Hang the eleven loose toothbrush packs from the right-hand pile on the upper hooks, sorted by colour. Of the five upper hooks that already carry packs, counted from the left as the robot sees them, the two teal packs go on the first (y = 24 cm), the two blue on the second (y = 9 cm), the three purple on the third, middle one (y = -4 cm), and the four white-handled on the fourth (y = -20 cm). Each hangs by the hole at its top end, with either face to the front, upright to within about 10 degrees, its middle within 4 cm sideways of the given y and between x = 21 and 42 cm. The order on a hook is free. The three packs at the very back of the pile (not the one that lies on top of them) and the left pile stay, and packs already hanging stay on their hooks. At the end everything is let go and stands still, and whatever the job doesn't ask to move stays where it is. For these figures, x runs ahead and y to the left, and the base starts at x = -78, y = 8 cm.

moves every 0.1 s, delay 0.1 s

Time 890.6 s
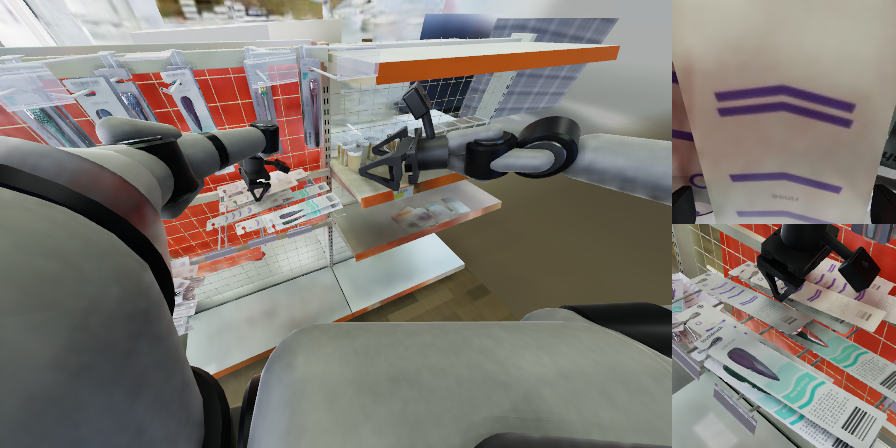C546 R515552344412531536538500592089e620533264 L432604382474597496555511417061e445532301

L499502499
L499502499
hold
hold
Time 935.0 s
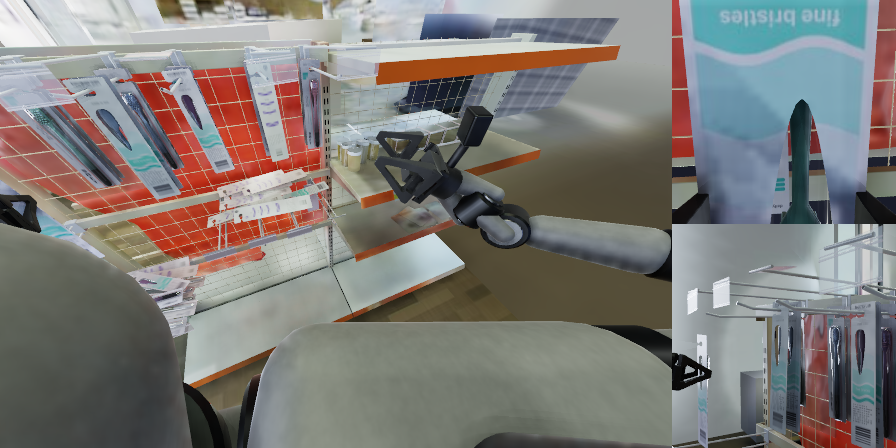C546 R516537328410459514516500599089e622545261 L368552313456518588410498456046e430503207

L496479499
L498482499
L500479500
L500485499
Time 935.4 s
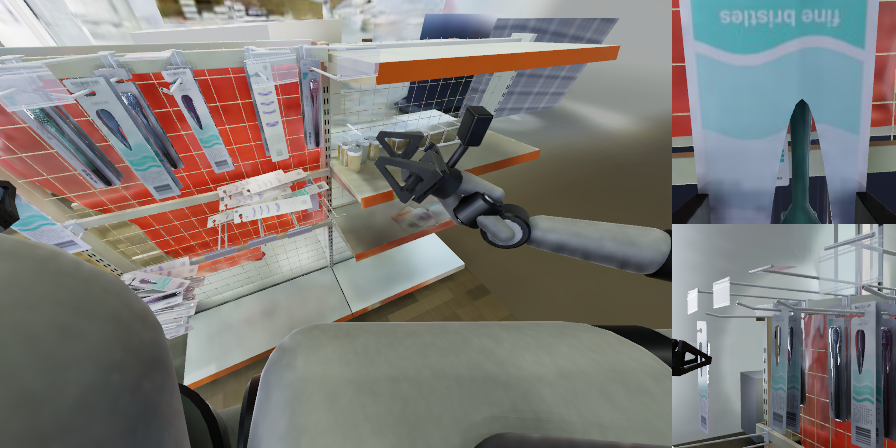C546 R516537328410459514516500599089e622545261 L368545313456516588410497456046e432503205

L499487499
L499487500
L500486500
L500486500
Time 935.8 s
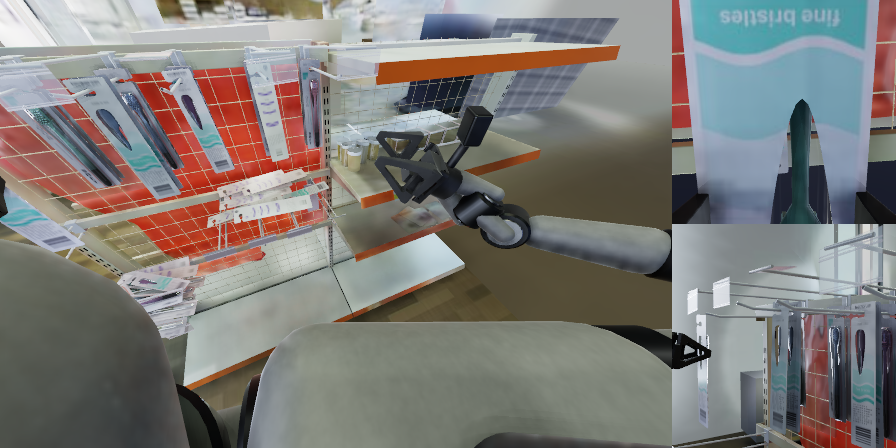C546 R516537328410459514516500599089e622545261 L367542313456516588410497456046e433503204

L499486499
L499489500
L500493500
L500494500
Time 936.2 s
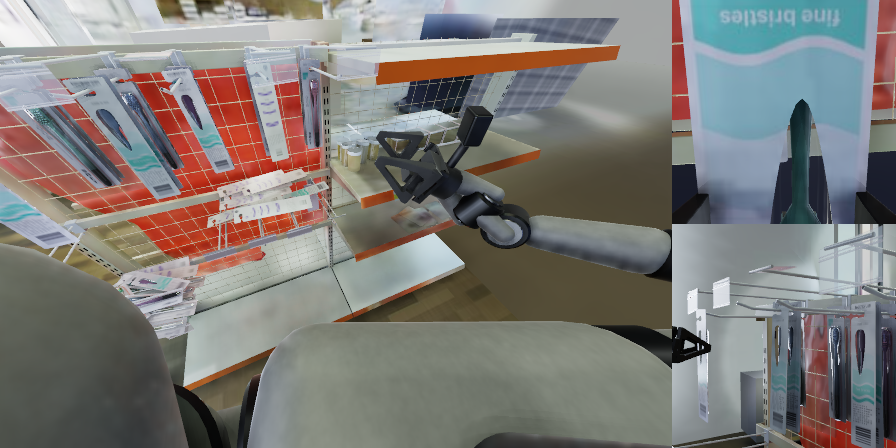C546 R516537328410459514516500599089e622545261 L367540312456516588410497456046e433503203

L500494500
L500494500
L500494500
L499496500
L499498499
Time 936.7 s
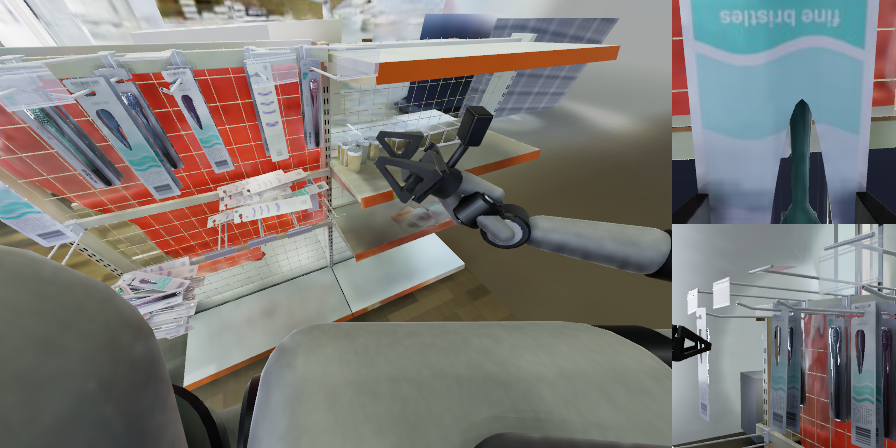C546 R516537328410459514516500599089e622545261 L368539313456516589410497456046e433503203

hold
hold
hold
hold
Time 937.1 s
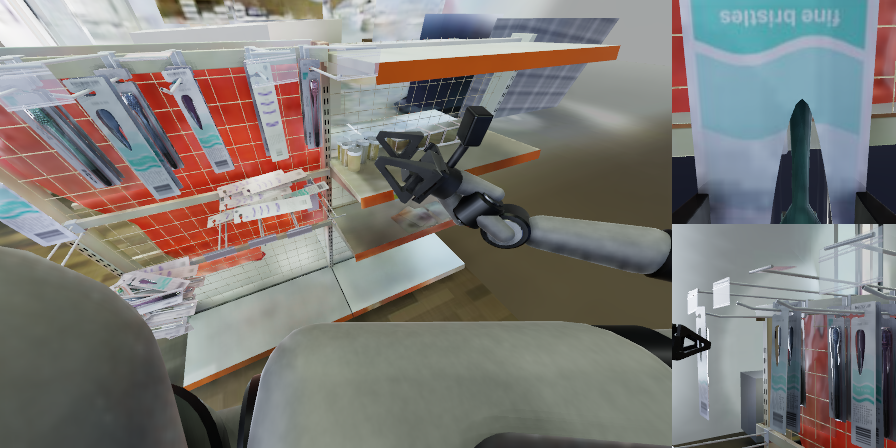C546 R516537328410459514516500599089e622545261 L368538312456515589410497456046e434503202

hold
L501498500498500498500
L502496500496499496500
L501496500497500497500
hold
L498503498
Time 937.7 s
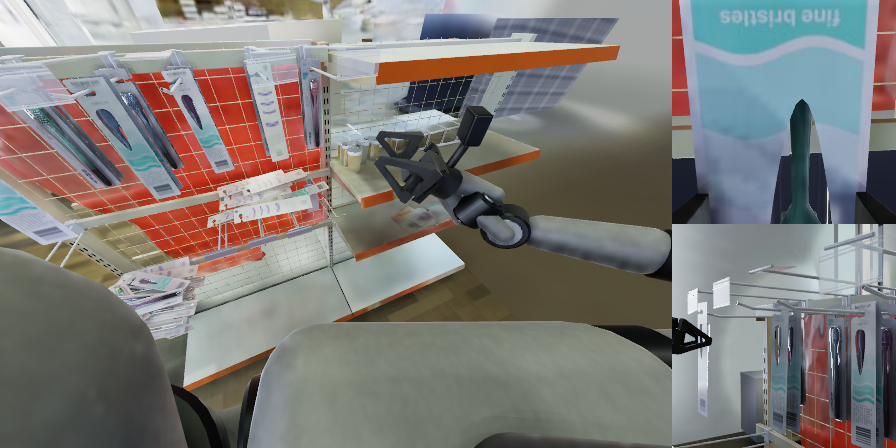C546 R516537328410459514516500599089e622545261 L369537313457520588410499456046e434502202

L499502499
L499502499
L499503499
L499502499
L499502499
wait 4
L501501503
L503502505499499500500
L501502507
L499501509
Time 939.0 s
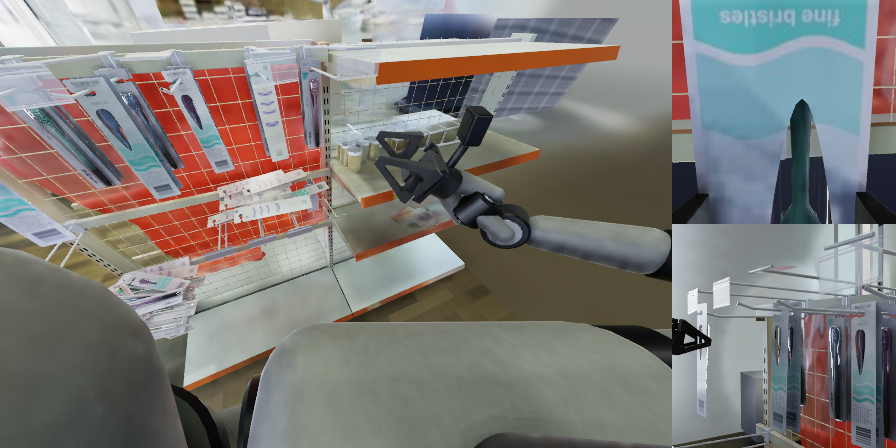C546 R516537328410459514516500599089e622545261 L368537313456520587411499455046e434502202

L499500509
L499501508
L499502507
L501503508
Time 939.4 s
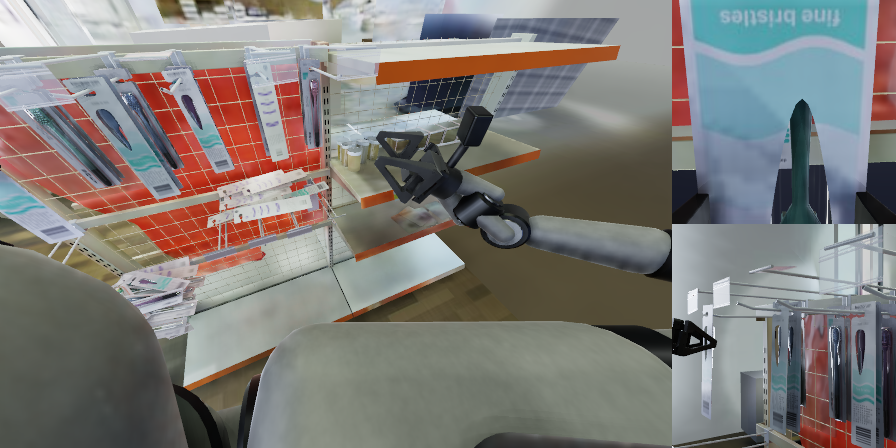C546 R516537328410459514516500599089e622545261 L368538316456521587410499456046e433502204

L502503507
L502502505
L502501503
L502501503
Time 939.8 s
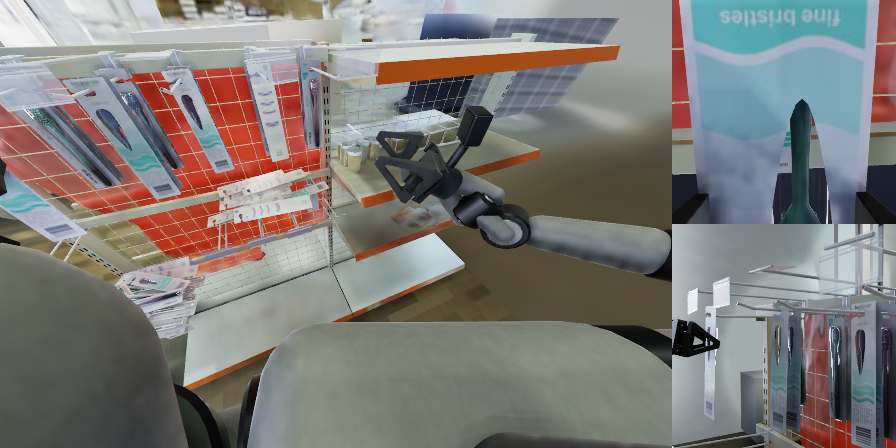C546 R516537328410459514516500599089e622545261 L368538317456521587411499455046e432502205

L501501503
L501501502
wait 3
R499505505498502493500 L500500501
R499510510496505487500 L500500501500501500500
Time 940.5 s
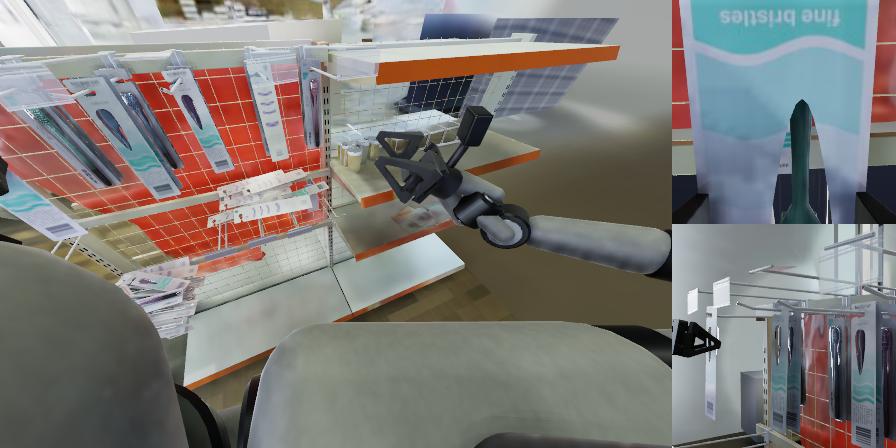C546 R516538328409461515515501599089e622545260 L368538317456521587411499455046e432502205

R501509514497507484500 L500502508
R501509514497506483500 L500505515
R501508514497506484500 L496504526501503501500
R501505513498506486500 L491502533503505502500
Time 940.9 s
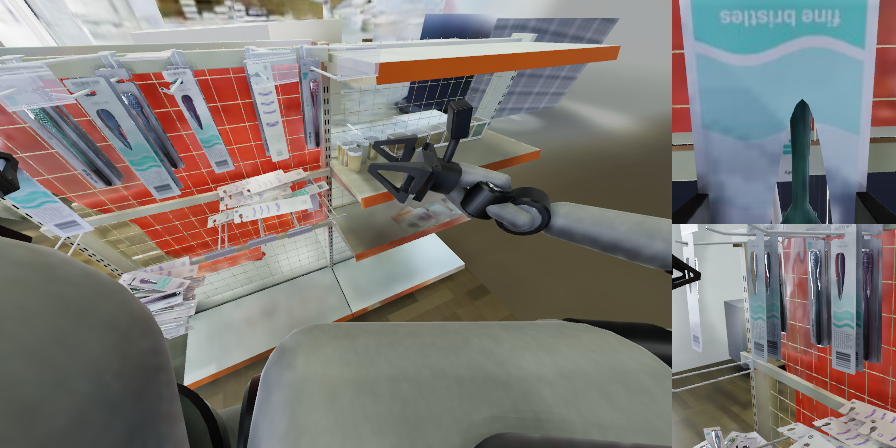C546 R515543333404483522522504598089e623545258 L368539321457520588410499456046e430502208

R502504511499504490500 L491500528503504501500
R502505511499504490500 L495499525503504501500
R502506513498505489500 L494499521503504501500
R501504512498505489500 L493499519502503501500
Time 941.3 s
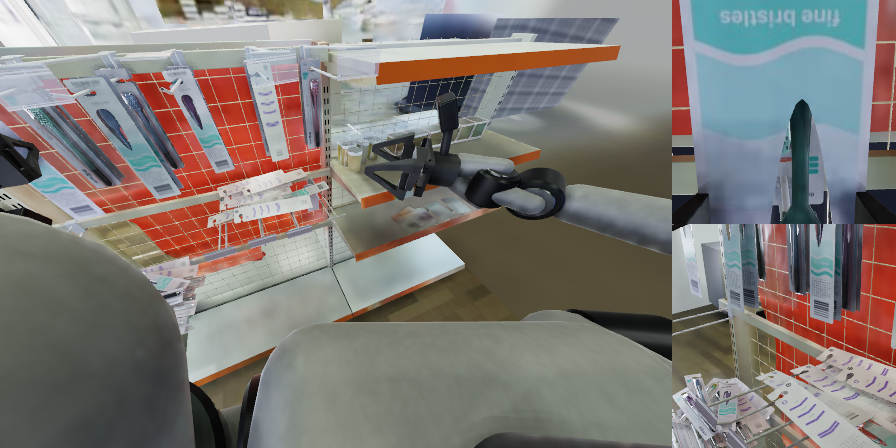C546 R515546336404499527527504596089e623542258 L364539332460516590408499460046e424502218

R502501508499503494500 L497499511
R502503509499504492500 L500500504
R502506512498505490500
R501504512499505490500e496493507
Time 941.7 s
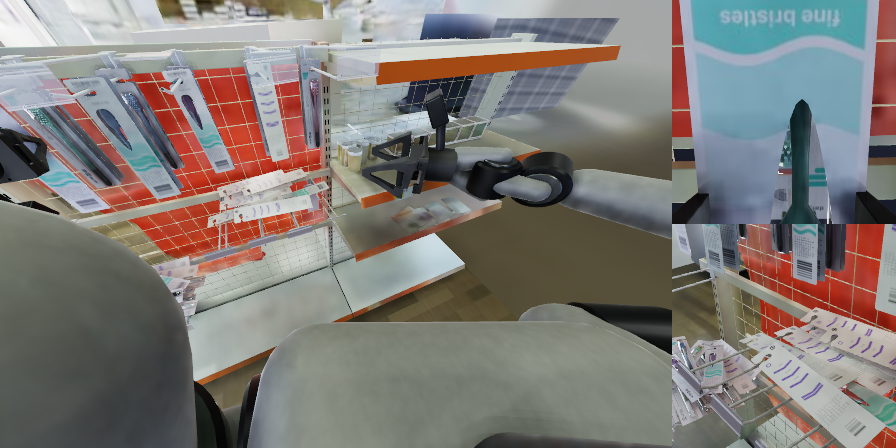C546 R515549338405512530531503595089e622539260 L363539336462515591408499462046e422503223

R502501508499503494500e497500503
R503507507497503495500
R503511509496503493500
R502506510498504492500
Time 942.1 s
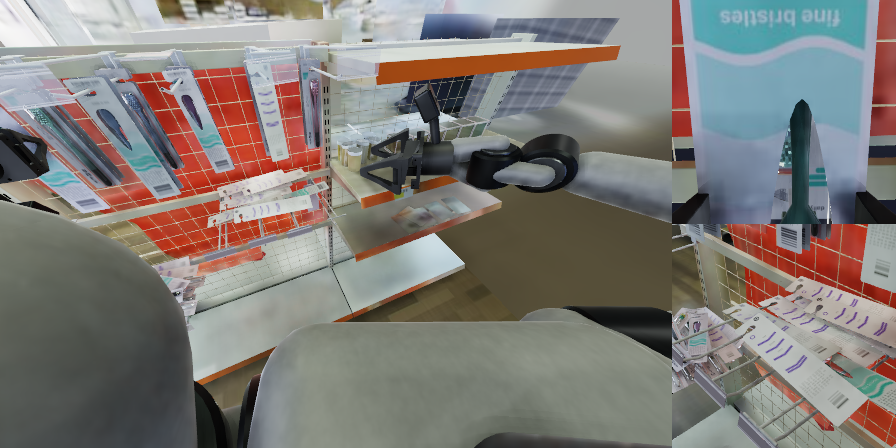C546 R515550341408522532534502594089e621536262 L363539336462515591407499462046e422503223

R502503510499504492500
R502502508499503494500
R502500506500502497500e498502502
R503499505e499505500
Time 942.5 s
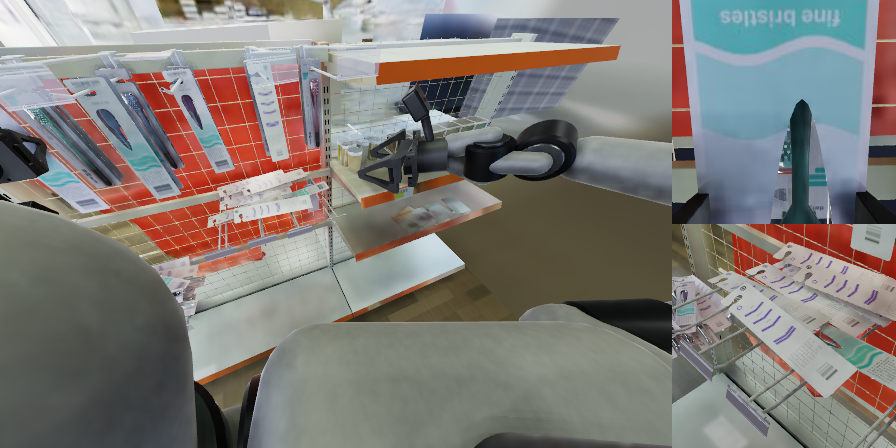C546 R514552343411531534536500593089e620532264 L363539336462515591407499462046e422503223

R504503504
R503504503
R502501503
R502501503
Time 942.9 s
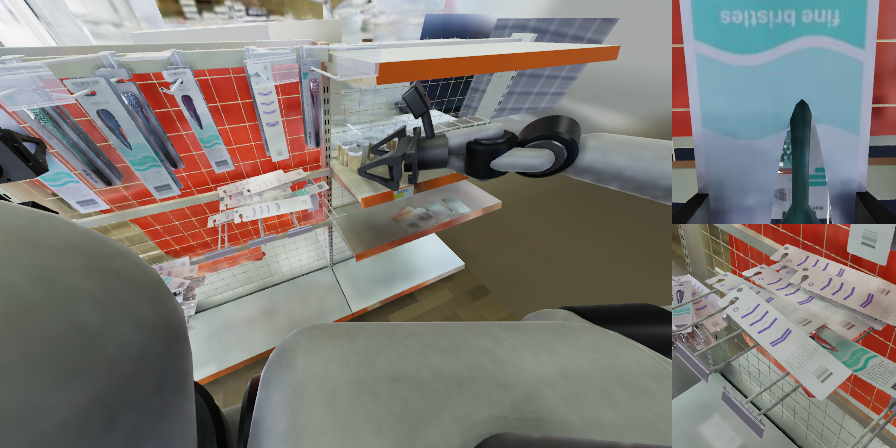C546 R514551343411531535536500593089e620533264 L363539336462515591407499462046e422503223

R503501503
R502501502
R501500502
hold
hold
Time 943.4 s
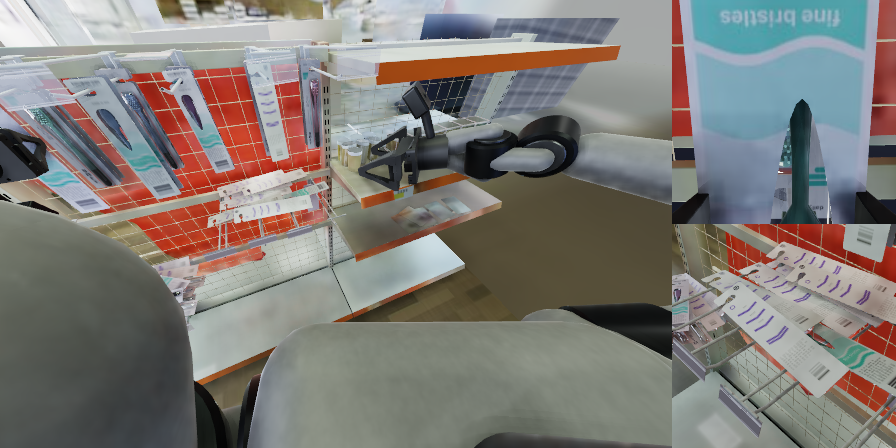C546 R515552343412531535537500593089e620533264 L363539336462515591407499462046e422503223

hold
hold
L500500500500500500518
L500500500500500500517
L500500500500500500510
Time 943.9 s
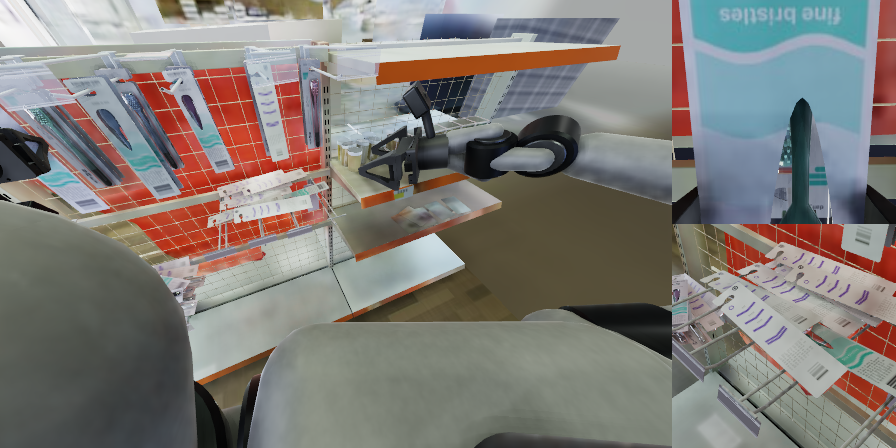C546 R515552344412531535537500593089e620533264 L363539336462515591407499462056e422503223

hold
hold
hold
L505500486
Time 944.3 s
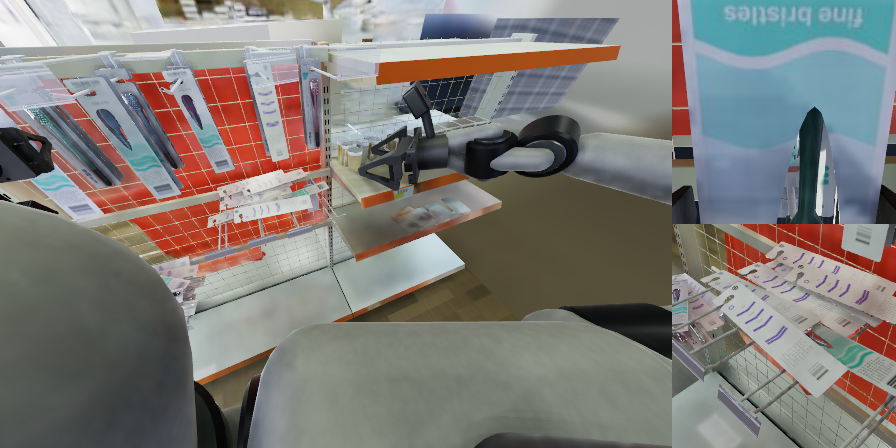C546 R515552344412531535537500593089e620533264 L363539336462515591407499462061e423503222

L510499473500500499500
L511514476499496495500
L508529486497493491500
L509534495497493490500
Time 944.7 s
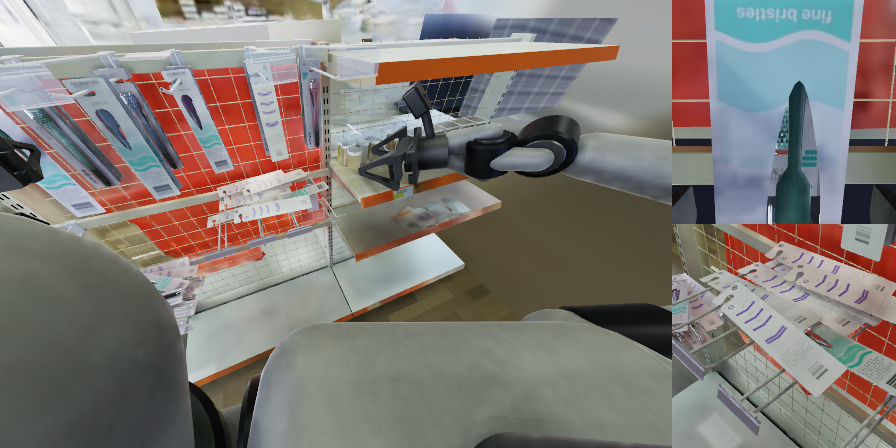C546 R515552344412531535537500593089e620533264 L366541328460516590409503459061e425502216

L513533498497493489500
L515534499496491488500
L515527500497494491500
L519525501496494490500
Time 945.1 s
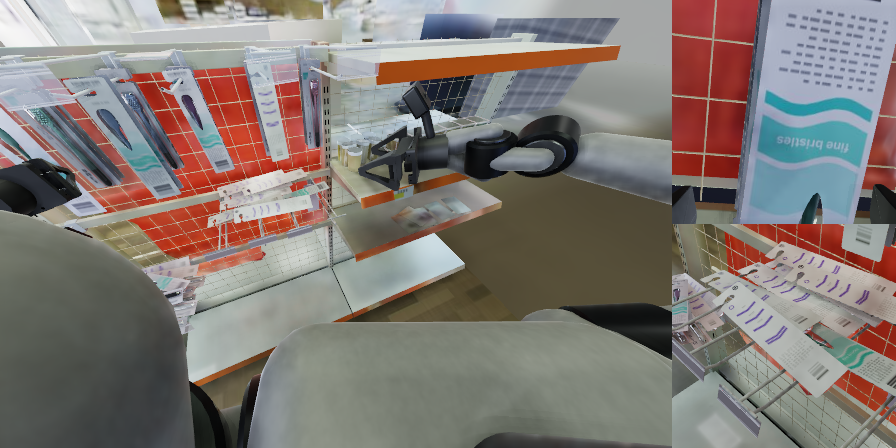C546 R515552344412531535537500593089e620533264 L371553328455526585415515450061e425503216

L524527501495491486500
L521519501497495490500
L521516501496495490500
L526517501495491487500
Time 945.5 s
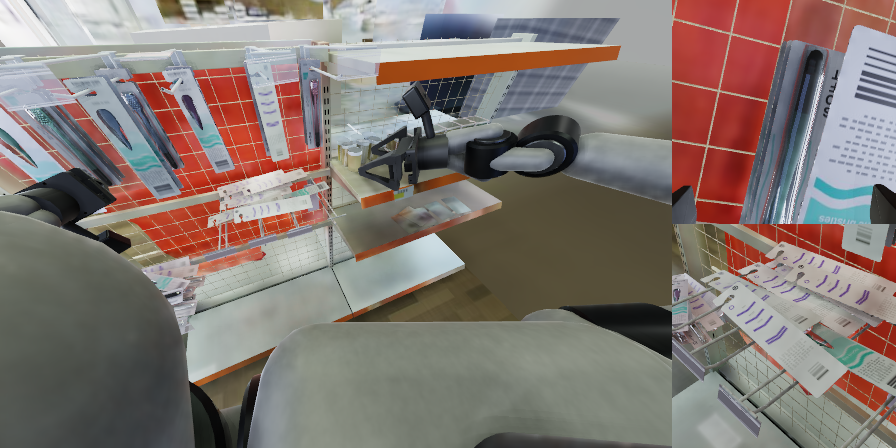C546 R515552344412531535537500593089e620533264 L378561329451536580423525442061e425503216

L539518505495492484500
L539515506495492485500
L523510504496495491500
L525509506496496491500
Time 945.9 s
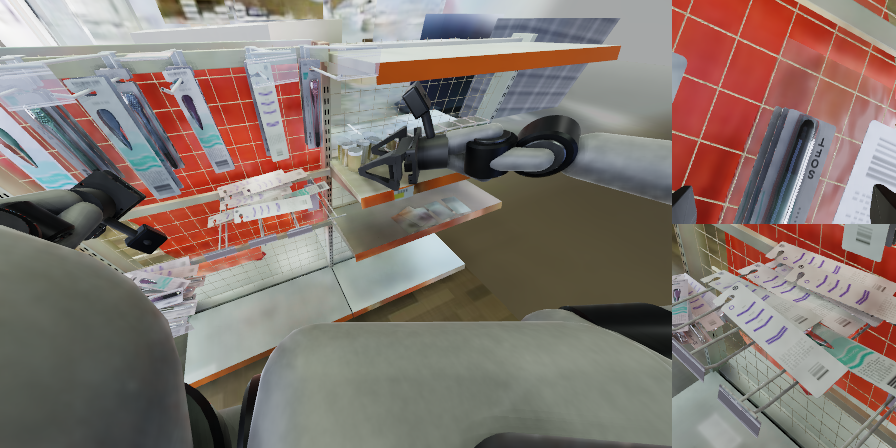C546 R515552344412531535537500593089e620533264 L390567330451551571437535431061e425503216

L528510507496493487500
L526507507497496491500
L526507510497496491500
L528511510496492488500
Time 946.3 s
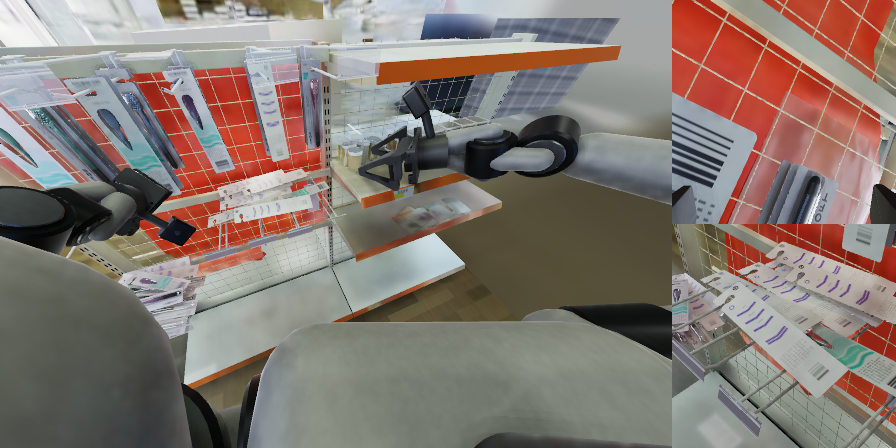C546 R515552344412531535537500593089e620533264 L399571332454561564448540425061e423504219

L522507509497495492500
L527510511497497491500
L526514512496492487500
L522511511496495491500
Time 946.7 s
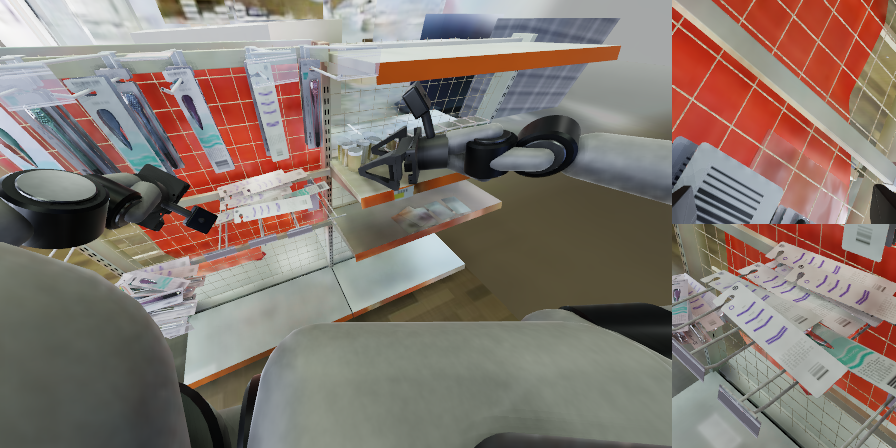C546 R515552344412531535537500593089e620533264 L408573336457570558462544419061e421504225

L523514511496496491500
L524518512495492488500
L520514511496495491500
L521516512496496491500
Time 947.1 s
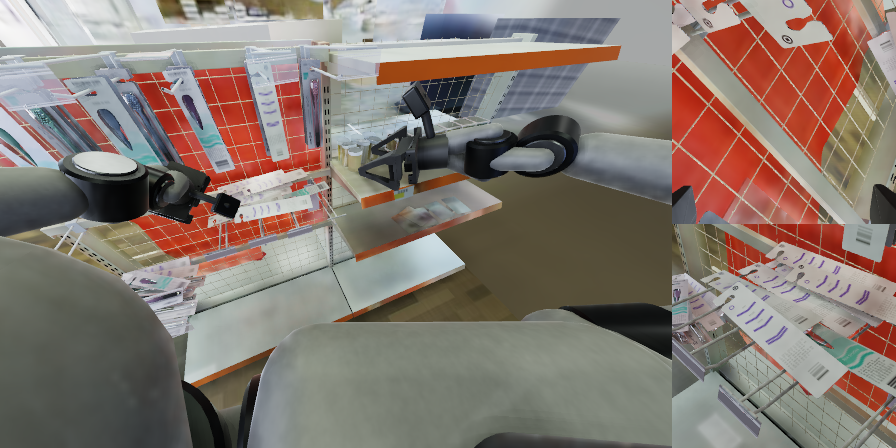C546 R515552344412531535537500593089e620533264 L417578341464578552476546414061e419505235

L521519514495492488500
L519517513495495491500
L522519513495496491500
L521521515495492488500
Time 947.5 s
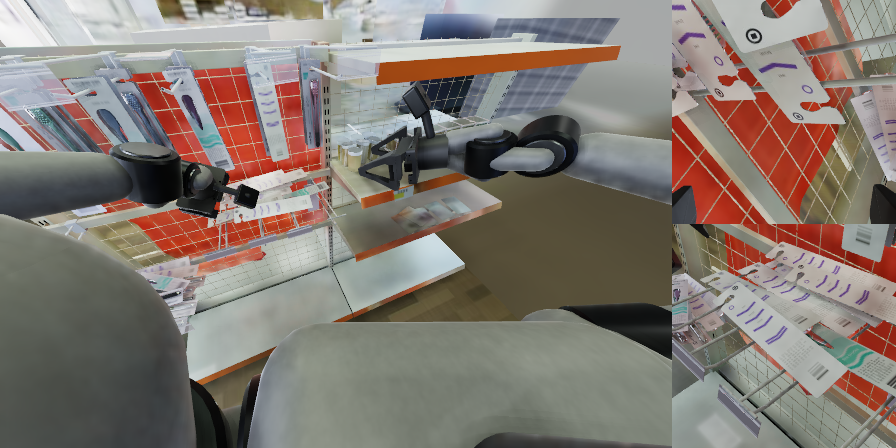C546 R515552344412531535537500593089e620533264 L424583347471584545489544411061e417508246

L518517512496495491500
L523518512496496491500
L523519515495493488500
L520515514496495491500
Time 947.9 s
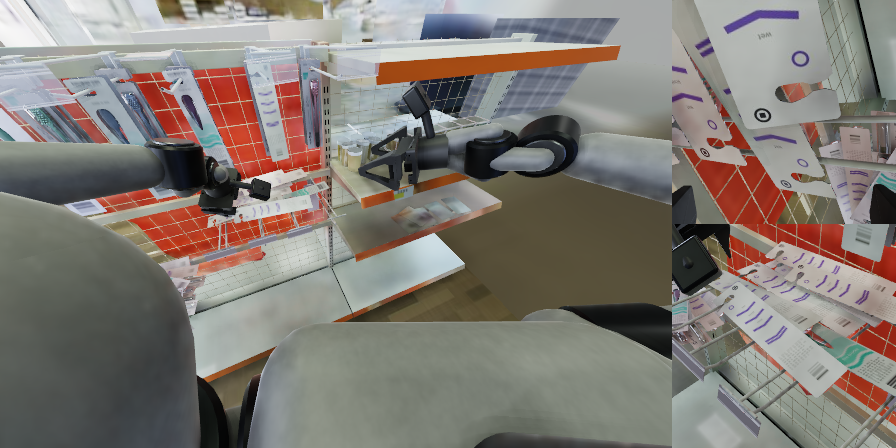C546 R515552344412531535537500593089e620533264 L431589353480590538505540409061e417512255

L520515509496496492500
L518514508496495492500
L516511510497496492500
L515510506498498494500
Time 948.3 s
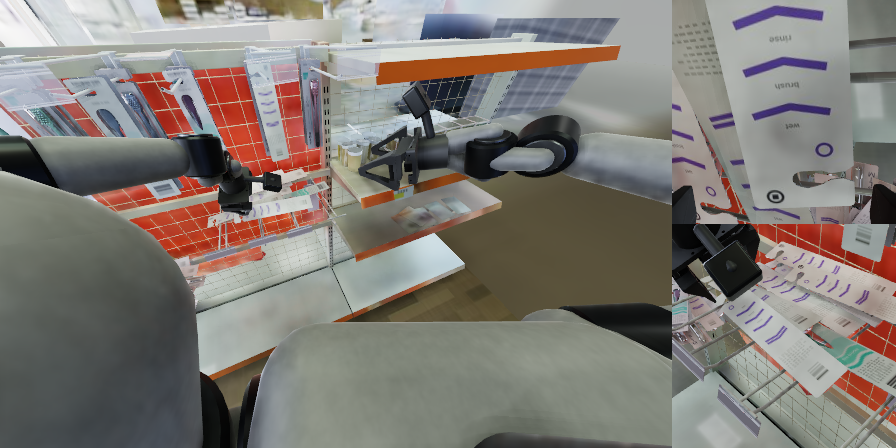C546 R515552344412531535537500593089e620533264 L437594358488593534516535408061e417516264

L511509504498498495500
L509508503498497496500
L507506504499498497500
L507506503499499497500
